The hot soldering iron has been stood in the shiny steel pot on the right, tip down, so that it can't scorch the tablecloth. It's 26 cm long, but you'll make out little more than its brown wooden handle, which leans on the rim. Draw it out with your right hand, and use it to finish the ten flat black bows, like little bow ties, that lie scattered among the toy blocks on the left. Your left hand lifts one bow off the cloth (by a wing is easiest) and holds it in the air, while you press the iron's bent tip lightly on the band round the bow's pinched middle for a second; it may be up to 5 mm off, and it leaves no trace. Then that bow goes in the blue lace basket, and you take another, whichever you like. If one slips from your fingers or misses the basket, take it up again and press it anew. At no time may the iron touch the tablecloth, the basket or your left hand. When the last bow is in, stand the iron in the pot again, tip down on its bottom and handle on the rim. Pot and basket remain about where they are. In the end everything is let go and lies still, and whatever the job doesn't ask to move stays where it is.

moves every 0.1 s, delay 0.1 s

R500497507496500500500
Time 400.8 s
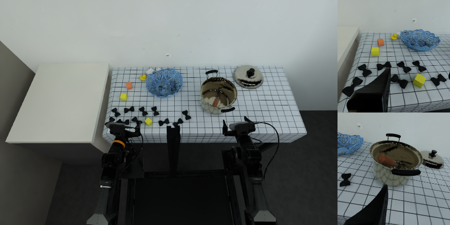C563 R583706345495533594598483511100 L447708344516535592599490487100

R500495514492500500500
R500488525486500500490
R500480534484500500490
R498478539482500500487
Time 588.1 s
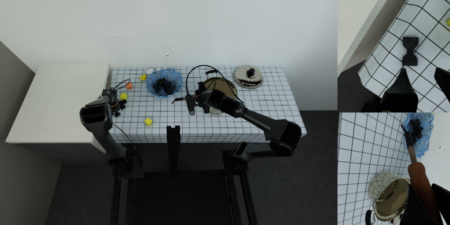C563 R534684365481581556476441577029 L417738374486598515580502560050

L495498497
L497498498
L497498498
L497498498
L497497499
L497498499
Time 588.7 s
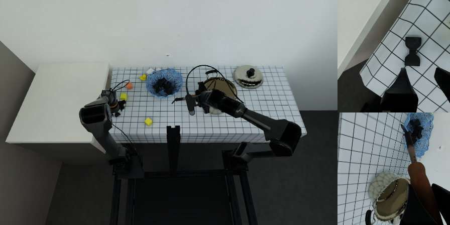C563 R534684365481581556476441577029 L416738373486598515580502561050

L498499499
hold
hold
hold
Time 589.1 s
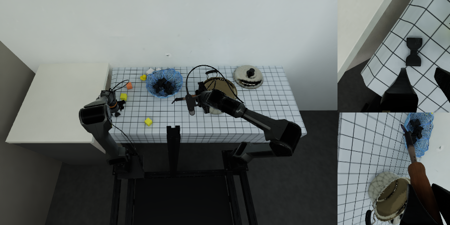C563 R534684365481581556476441577029 L416738373486598515580502560050

hold
L499510501
L497518502500499499500
L497521502
L498522501
L499520500
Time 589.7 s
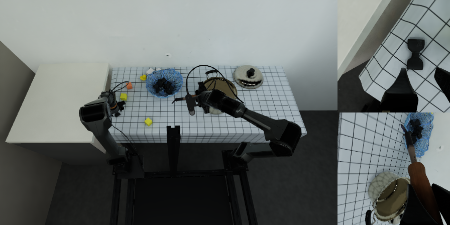C563 R534684365481581556476441577029 L415741374486598516580501560050

L499518500
L500516499
L500514500
L500513499
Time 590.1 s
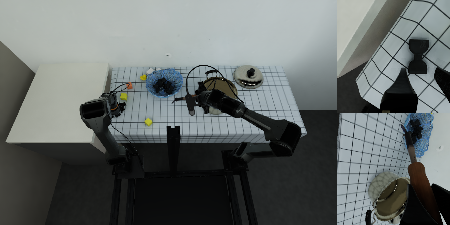C563 R534684365481581556476441577029 L415746374486598516580501560050

L500511499
L500511499
L500509499
L501508498
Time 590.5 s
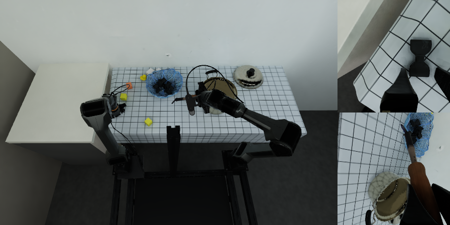C563 R534684365481581556476441577029 L415748374486598517580501560050

L501506498
L501505498
L501505498499499499495
L501505498499499499495
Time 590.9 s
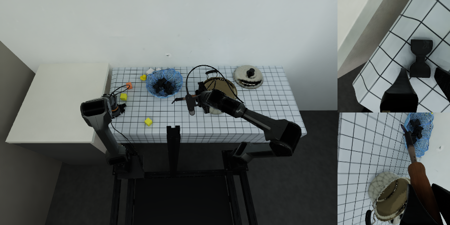C563 R534684365481581556476441577029 L415749374486598516580501560049

L501504499499499499494
L500502499
L500501500500499500495
hold
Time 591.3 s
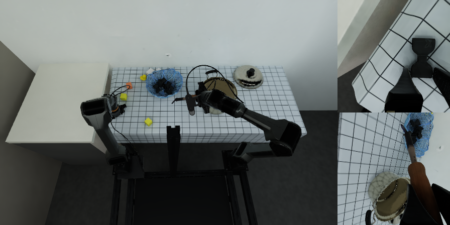C563 R534684365481581556476441577029 L415750373487598516580501560042

L500500500500499500460
L500500500500500500460
L500500500500500500467
L500500500500500500467
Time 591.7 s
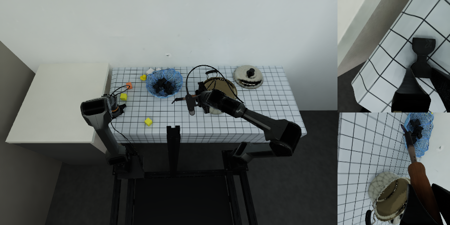C563 R534684365481581556476441577029 L415750373487598516579501561033

L500500500500501500467
hold
L501489500
L502479500500503499490
L508467501499510498490
L514458503499516496490
L511467504500513497490
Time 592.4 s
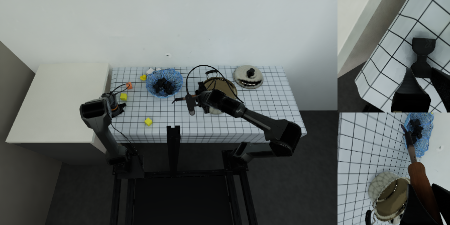C563 R534684365481581556476441577029 L416744373489598516583500556033

L520472504500515496490
L528475504499517495490
L538477506499521494490
L545479507500522494490
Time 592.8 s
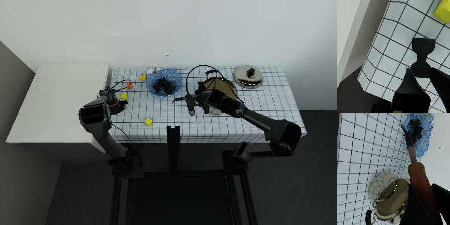C563 R534684365481581556476441577029 L422737374496599515591497542033

L537485505500517495490
L537486506500517496490
L540486507500518495490
L535487506501515496490
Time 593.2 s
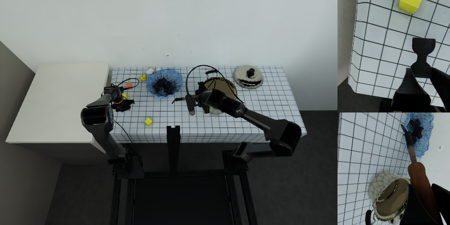C563 R534684365481581556476441577029 L433733375505599513597492523033

L538487505500516495490
L541487505500517495490
L535488505500516496490
R495498506500498500490 L538490504499517496490
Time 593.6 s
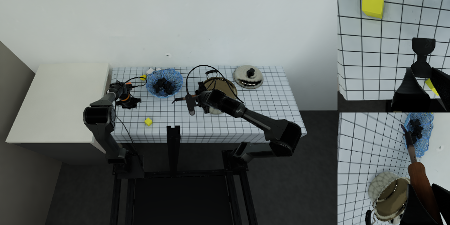C563 R534684365481581556476441577029 L445730378512599513599488506033

R489497512 L541490503498518495490
R489497512500497500490 L536491502498516495490
R483496519500496501490 L537491502499516495490
R477494526501495502490 L539490503499517495490
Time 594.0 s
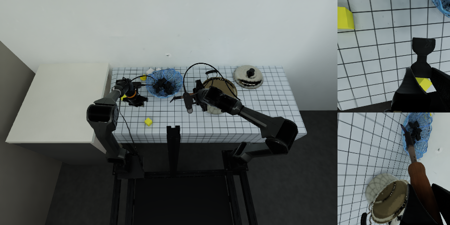C563 R531683369481581555474441577029 L457727379518598509598483488033

R477493526501495502490 L535491502499515496490
R476495524501495502490 L534491502499514496490
R477497521501495502490 L530492501499513496490
R478498518501496502490 L527492501499512496490
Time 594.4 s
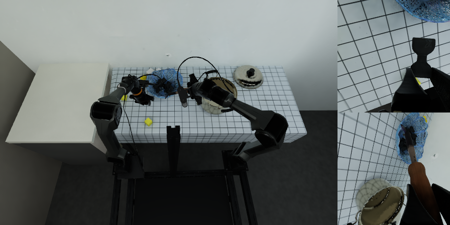C563 R523682377478581554471441575029 L467726381523597505594479474033

R480501513501497502490 L521493500499509497490
R482502509501498502490 L516494500499507498490
R484503506 L513495499499506498490
R487502505 L511495499499505498490
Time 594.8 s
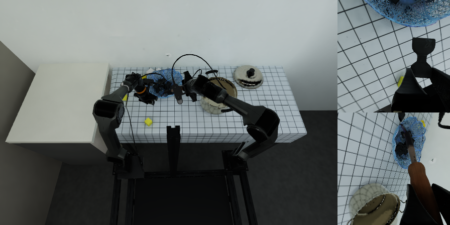C563 R519683380477581554469441575029 L471725381525597502592477467033

R488500504 L510496499499504498490
R489500503 L508496499500503499490
R489500503 L507496499
R489500502 L506496499
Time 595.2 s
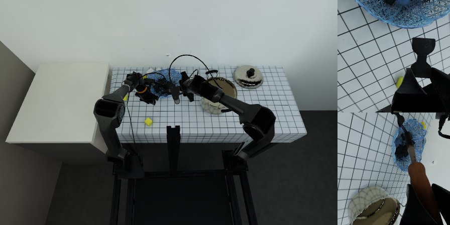C563 R516685381477581553469442575029 L472725381526597501591476465033

R490499502 L505496499
R493498502 L504496499
R495497502 L504496499
R497496502 L504497499
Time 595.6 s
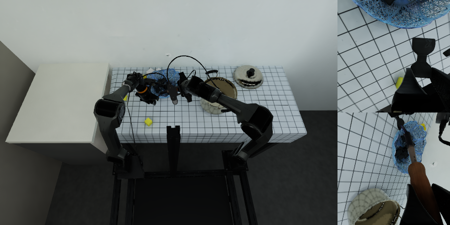C563 R514686381477581553469442575029 L473725381526597501590476465033

R497496502 L503497500
R497496502 L502498500
R498496501
R499497501
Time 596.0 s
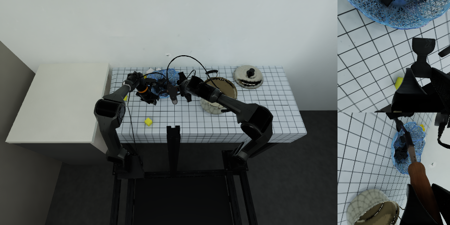C563 R513686381476581554470441575029 L474724381526596501590476464033

hold
hold
hold
R497505498
R494509497
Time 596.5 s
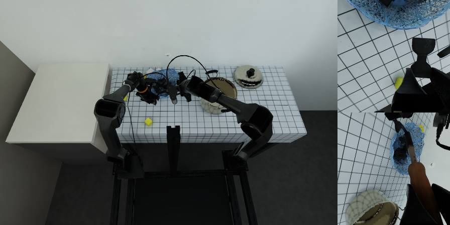C563 R513686382475580554470440574029 L474724381526596501590476464033

R493512496
R496515496
R498516496
R500516497
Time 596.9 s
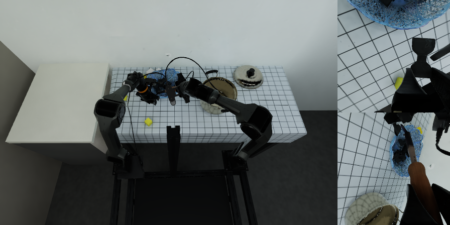C563 R511687381474579555471439574029 L474724381526596501590476464033

R500515497
R501515497
R501515496
R501512497
